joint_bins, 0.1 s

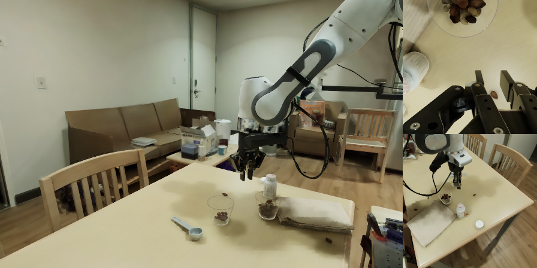R joints 0 9 -1 -132 -1 144 35, 531 -7 116, 3 -1 -100, 56 83 1, 27. Camera 226 758 471, 53 -81 -24, -84 -55 0

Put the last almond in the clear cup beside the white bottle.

127 132 128 134 128 126 120 77
